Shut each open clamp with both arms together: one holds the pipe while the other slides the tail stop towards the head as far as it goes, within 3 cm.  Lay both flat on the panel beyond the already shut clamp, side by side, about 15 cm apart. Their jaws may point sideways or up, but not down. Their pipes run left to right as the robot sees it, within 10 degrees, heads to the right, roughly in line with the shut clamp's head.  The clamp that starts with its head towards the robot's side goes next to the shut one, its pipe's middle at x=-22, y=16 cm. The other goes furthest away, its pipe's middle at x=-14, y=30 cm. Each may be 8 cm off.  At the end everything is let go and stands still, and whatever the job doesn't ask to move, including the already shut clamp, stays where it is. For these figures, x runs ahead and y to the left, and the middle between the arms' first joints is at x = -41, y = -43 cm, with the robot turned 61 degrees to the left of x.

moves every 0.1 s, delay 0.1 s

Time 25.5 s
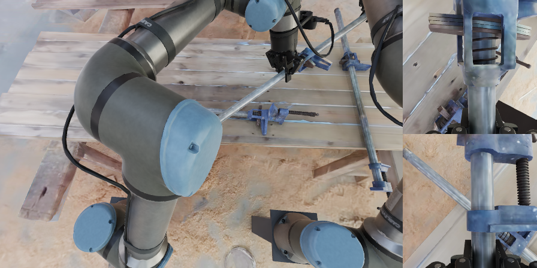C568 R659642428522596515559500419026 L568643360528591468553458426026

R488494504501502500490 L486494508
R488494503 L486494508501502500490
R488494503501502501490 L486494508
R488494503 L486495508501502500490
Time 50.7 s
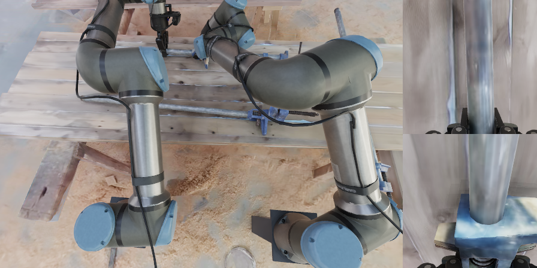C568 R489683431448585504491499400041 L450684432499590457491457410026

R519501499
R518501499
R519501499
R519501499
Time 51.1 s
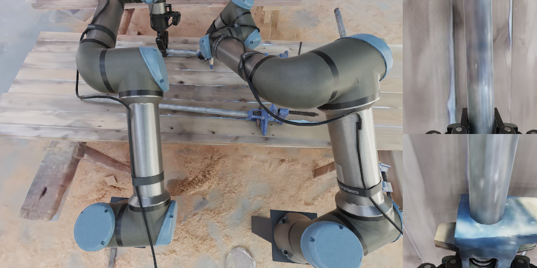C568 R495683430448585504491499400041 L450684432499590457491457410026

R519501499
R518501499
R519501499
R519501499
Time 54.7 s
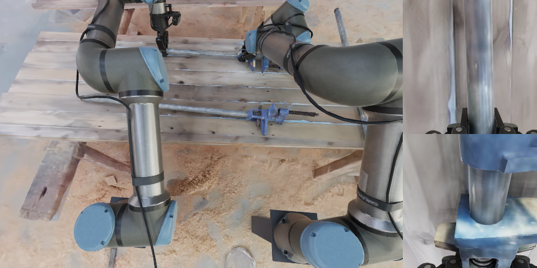C568 R542685426448585504491500400041 L450684432499590457491457410026

R509502499
R508502499
R508502499
R508502499
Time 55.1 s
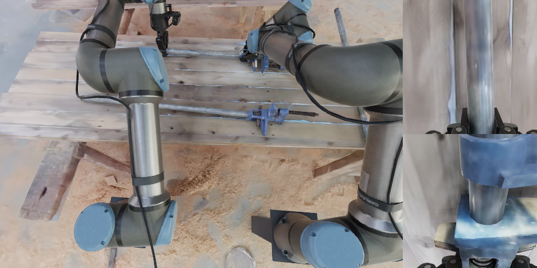C568 R544685425448585504491500400041 L450684432499590457491457410026

R507502499
R506502499
R506502499
R506502499
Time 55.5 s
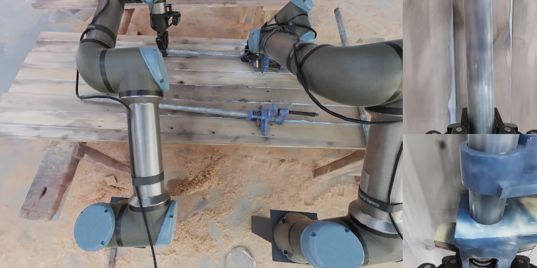C568 R545685425448585504491500400041 L450684432499590457491457410026

R506502499
R506502499
R507502499
R506502499
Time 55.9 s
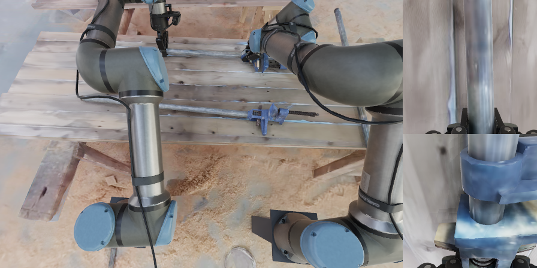C568 R546685425448585504491500400041 L450684432499590457491457410026

R506502499
R506502499
R506502499
R507502499 L498500500
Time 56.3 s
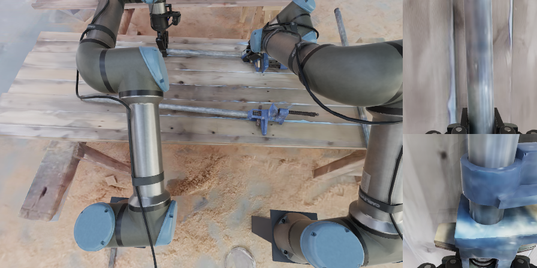C568 R547685425448585504491500400041 L451684432499590457491457410026

R506502499 L497500501
R506502500 L497500501
R506502500 L497500501
R506502500 L497502500
R505502500 L496502500
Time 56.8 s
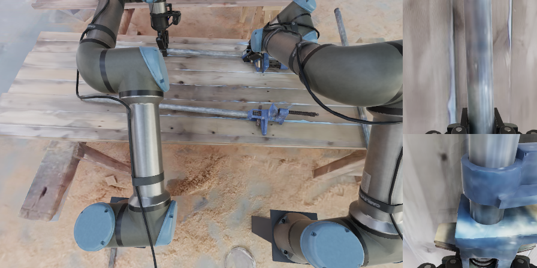C568 R547685425448585504491499400041 L451683432500590457491457410026

R505502500 L496502500
R505502500 L496501500
R505502500 L496501501
R505502500 L496501501
R502501500500501499517 L496502501503500501490
R500500500500500500517 L496505501506500501490
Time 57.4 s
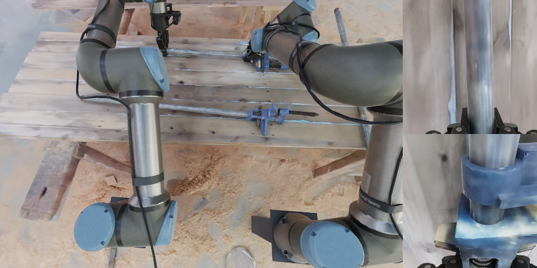C568 R548685425448585504491500400041 L451684432500591458491458410026

R500500500500500500517 L496507502512500500490
R500499500500499500514 L497507504516500499490
L499508504519501498490
L499508505519501498490
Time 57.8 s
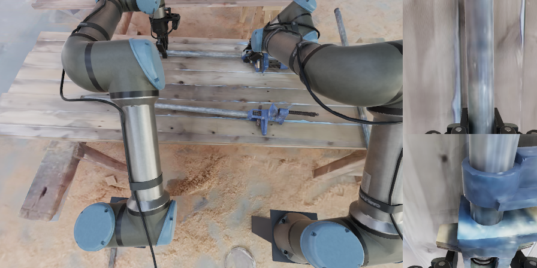C568 R548685425448585504491500400058 L450686433500597475490475404026

L499507504515501498490
L500505503511501499490
L500502502506500500514
L500501500503500500511
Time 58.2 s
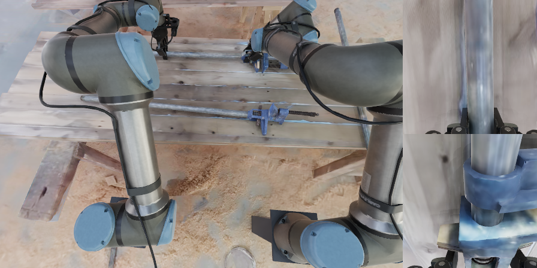C568 R548685425448585504491500400058 L450688434502600490488491401026

L500501500500500500511
L500502500500500500505
L500503499
L500505499
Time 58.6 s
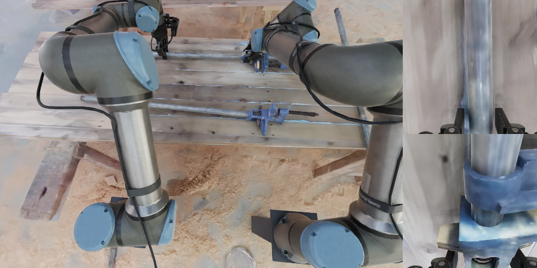C568 R548685425448586504492500400058 L450688434502600491489492401037

L500504499
L500503500
L500503499
L500503499
L500503499
R499495498 L500498497499500500507
R499490497 L500492496499500500507
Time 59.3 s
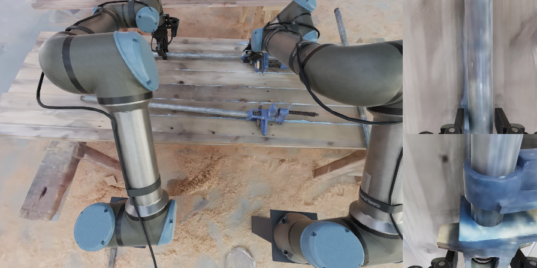C568 R548685425448586504492499400058 L450688434502600491489491401037

R499475493 L499478493499500500507
R500464492 L499466492
R500455489 L499458489
R499454489 L499456488
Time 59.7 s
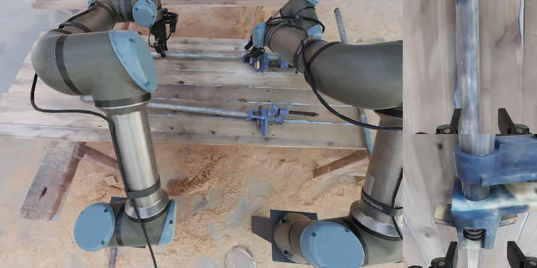C568 R547674422448586504492499400058 L450677431502600490489491401044

R499452488 L498455488
R499452488 L498455488
R500456488 L498458489
R499460489 L499462490
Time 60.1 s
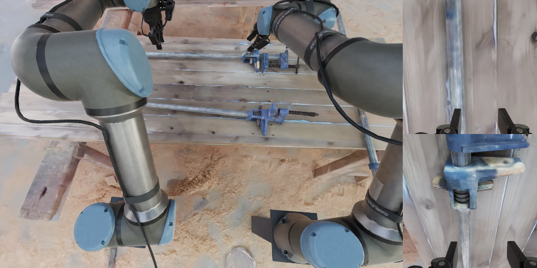C568 R547657418448586504492499400058 L449660427502600490489491401044

R499475494 L499478494
R500488498 L499491498
R500498501
R500499500
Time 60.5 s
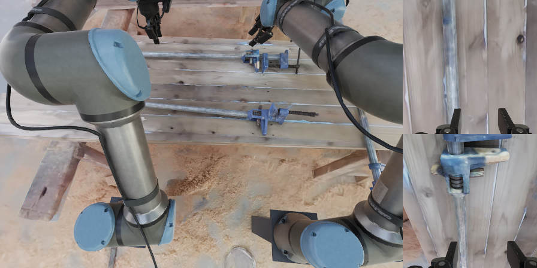C568 R547651416448586504492499400058 L449654425502600490489491401044

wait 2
R505499502500502500500
R519501507498508499500
R540505515496515498500
R562509522493523497500
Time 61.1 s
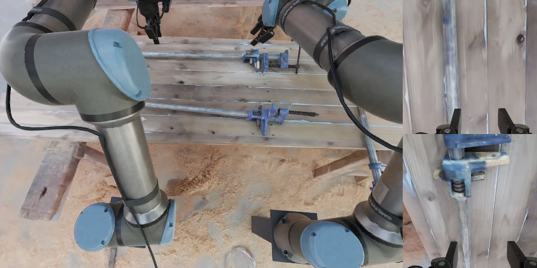C568 R553652418450586506483497401058 L449654425502600490489491401044

R580512526492530497500
R596513526491536497500
R609515524491539497500
R619515519490542498500
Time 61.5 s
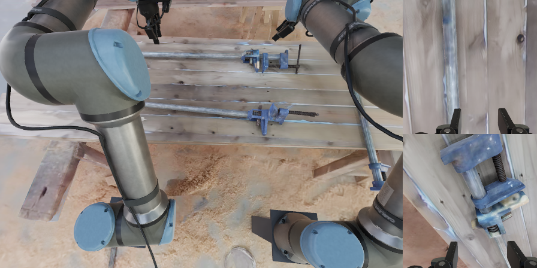C568 R586656427458589516444489418058 L449655425502600490489491401044

R623516513490543498500
R624515506491544499500
R621515499492543499500
R615514492494540500500
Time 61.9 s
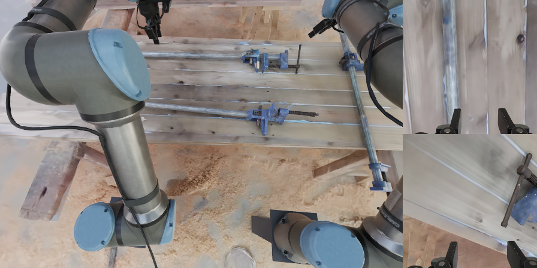C568 R631662430471592525409482462058 L449655425502600490489491401044

R602512488495536500500
R586510487496530500500
R565507488497523501500
R540505492499514501500
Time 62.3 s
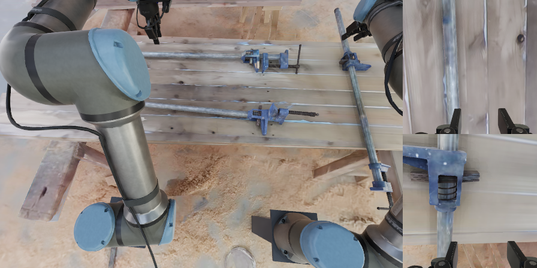C568 R664666425482594530402481501058 L449655425502600490489491401044

R517502496500506500500
R505501499
hold
hold
